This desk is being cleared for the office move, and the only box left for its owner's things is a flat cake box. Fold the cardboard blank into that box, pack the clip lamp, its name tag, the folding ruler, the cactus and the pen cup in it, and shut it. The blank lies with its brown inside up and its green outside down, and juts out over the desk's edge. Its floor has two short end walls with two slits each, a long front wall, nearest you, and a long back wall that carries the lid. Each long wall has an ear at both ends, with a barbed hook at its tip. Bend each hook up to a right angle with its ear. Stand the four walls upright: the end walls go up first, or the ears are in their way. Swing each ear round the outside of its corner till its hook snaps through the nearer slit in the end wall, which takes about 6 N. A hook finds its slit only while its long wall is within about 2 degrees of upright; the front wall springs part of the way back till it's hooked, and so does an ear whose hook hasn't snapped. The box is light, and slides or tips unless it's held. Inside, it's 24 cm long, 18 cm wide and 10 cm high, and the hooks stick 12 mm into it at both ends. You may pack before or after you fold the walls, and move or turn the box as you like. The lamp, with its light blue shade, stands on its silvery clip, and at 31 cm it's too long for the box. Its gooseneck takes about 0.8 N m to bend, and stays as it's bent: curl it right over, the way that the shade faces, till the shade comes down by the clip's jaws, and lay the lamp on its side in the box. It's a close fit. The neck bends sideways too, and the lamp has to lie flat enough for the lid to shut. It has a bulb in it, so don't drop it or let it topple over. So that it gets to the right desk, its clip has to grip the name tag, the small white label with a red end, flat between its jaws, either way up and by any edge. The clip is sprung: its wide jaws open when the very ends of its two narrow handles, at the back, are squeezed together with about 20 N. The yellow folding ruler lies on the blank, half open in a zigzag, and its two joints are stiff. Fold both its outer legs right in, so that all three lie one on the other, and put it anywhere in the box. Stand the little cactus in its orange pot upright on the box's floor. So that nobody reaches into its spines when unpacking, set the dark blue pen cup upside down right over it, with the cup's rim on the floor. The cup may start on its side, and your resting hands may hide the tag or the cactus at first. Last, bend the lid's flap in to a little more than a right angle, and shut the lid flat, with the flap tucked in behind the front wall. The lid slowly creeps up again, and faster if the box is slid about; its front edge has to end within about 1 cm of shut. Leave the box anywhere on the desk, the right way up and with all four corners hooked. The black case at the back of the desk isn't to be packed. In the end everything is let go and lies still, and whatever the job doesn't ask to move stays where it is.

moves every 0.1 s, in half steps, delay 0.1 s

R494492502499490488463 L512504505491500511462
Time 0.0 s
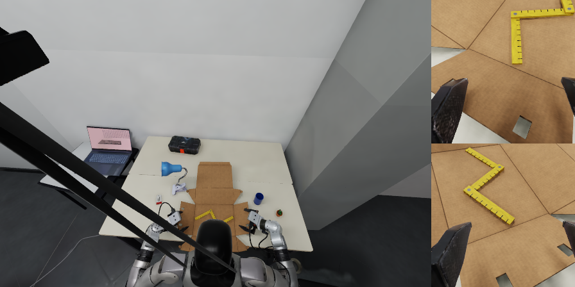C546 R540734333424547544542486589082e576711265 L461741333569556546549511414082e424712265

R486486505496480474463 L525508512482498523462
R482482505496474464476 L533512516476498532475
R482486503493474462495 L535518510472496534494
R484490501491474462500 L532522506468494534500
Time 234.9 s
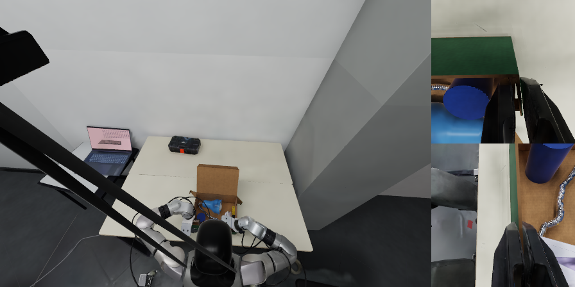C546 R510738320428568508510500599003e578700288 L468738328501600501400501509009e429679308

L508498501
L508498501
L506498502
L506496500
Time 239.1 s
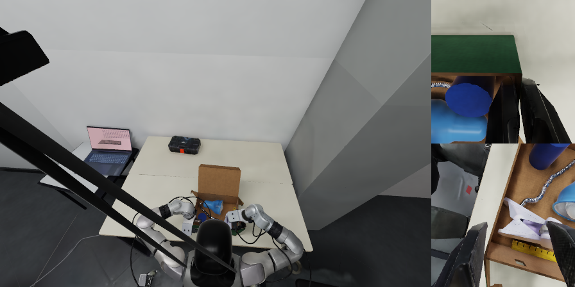C546 R523724323443582496479490597053e580687290 L470738328503600501401503511005e429679308

R532510498512466471500
R528510498512466471500
R526510498512466471500
R524510496512466471500
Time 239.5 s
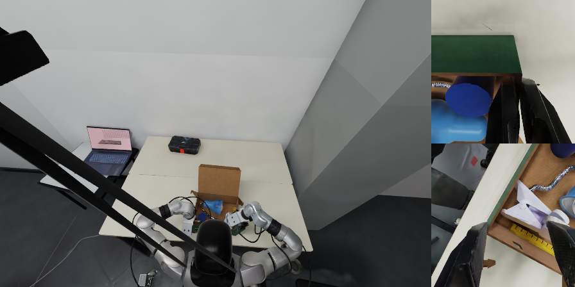C546 R527725323458590492457487589053e579685292 L470738328503600501401503510005e429679308

R522510498514466471500
R520510499514466471500e493476515
R520510497512464471500e493472515
R522512495510466469500
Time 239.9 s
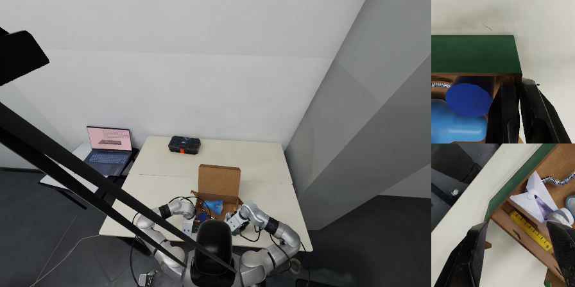C546 R530725323477597494434489574053e578683295 L470738328503600501401503510005e429679308

R522514493510466471500
R522510497512466471500
R522508498514466471500
R514506501509478479500e493480509
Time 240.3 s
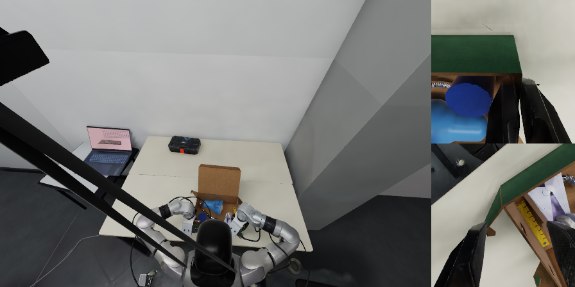C546 R532727322493600498419496558053e577680297 L470738328503600501401503510005e429679308

R510504501503490488500e496480504
R508504499
R504506496
hold
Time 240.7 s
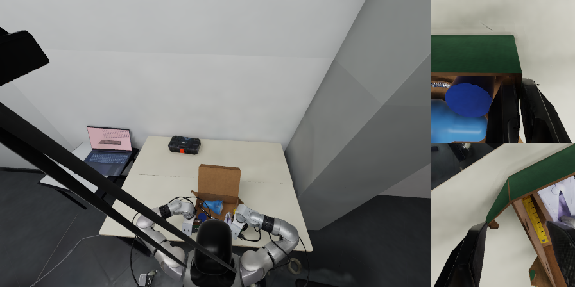C546 R533727322499600499415499553053e576678298 L470738328503600501401503510005e429679308

R502502504
R502500504
hold
hold
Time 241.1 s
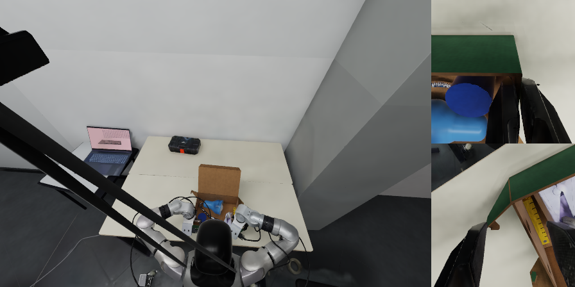C546 R533727322499600499416500554053e576679298 L470738328503600501401503510005e429679308

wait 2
R502520494500506500500
R501540490500510500500
R503552486502512500500
R501546490502510500500
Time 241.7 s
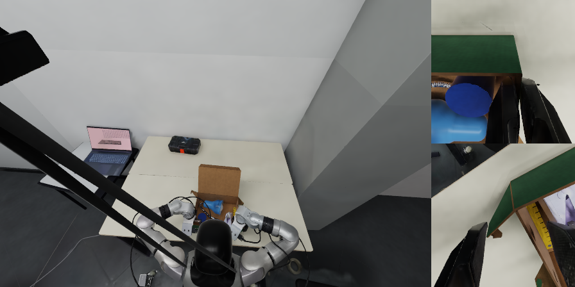C546 R534732320498600498419500558053e576680298 L470738328503600501401503510005e429679308

R499536492502508500500e498500502
R500522502502490500489e498492504
R502512506500470500489
R504508506498460500485
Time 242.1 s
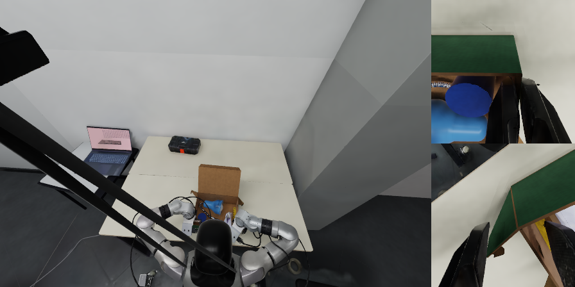C546 R534736320498600499418499558047e576680298 L470738328503600501401503510005e429679308

R503502510500458500490
R501500510502466500494
R499500512502474500500
R497500512502474500492
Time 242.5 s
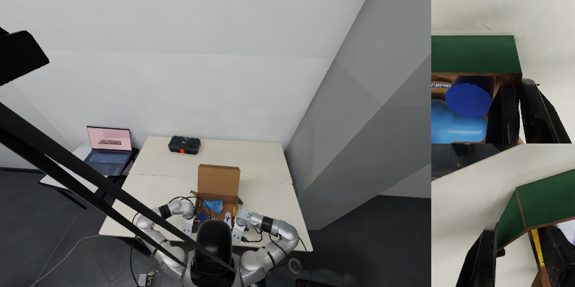C546 R534737321498600497407499537034e576680298 L469738328503600501400503510005e429679308

R497500512502472500492
R497500510502472500487
R497500510502472500491e493488511
R497500508502474502489e493486509
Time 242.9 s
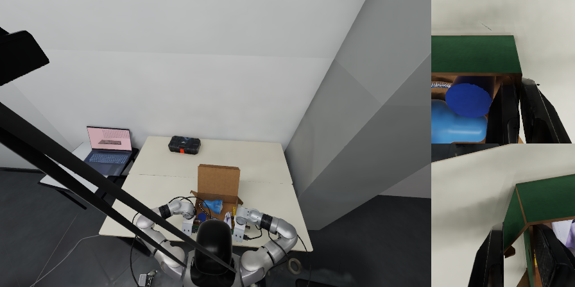C546 R534737323499600498403499524022e575680299 L469738328503600501400503510005e429679308

R498502506502478500493
R498504502500486500500
R498504500500492498500
R496502500500496498494
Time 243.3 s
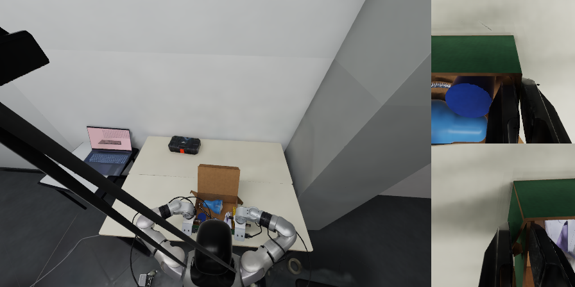C546 R533737324498600498401498512014e574678301 L469738328503600501400503509005e429679308

R494502500500498498494
R496502500
R496502500
R496502500
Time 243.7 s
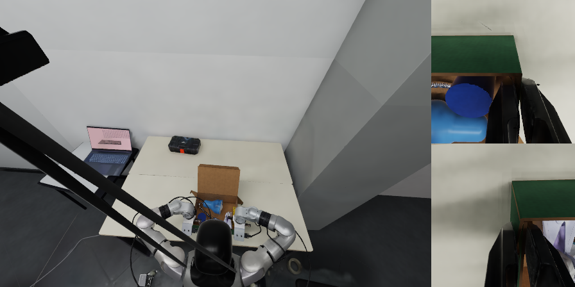C546 R532737324498600498401498511009e573678301 L469738328503600501401503510005e429679308

hold
hold
hold
hold
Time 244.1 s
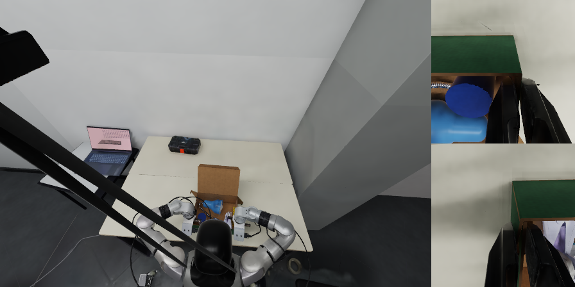C546 R532737324499600498401499511009e573678302 L469738328503600501401503510005e429679308

R498500500500500500491
R498500500500500500491
hold
hold
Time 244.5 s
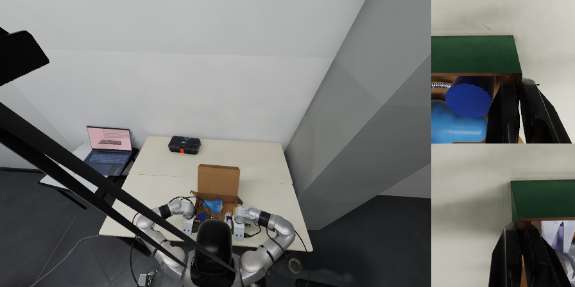C546 R531737324498600498401498511005e573678302 L469738328503600501401503510005e429679308

hold
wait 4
R500500502500500500518 L500500500500500500518
R500500500500500500518 L500500502500500500518
R500500500500500502513 L500500500500500500513
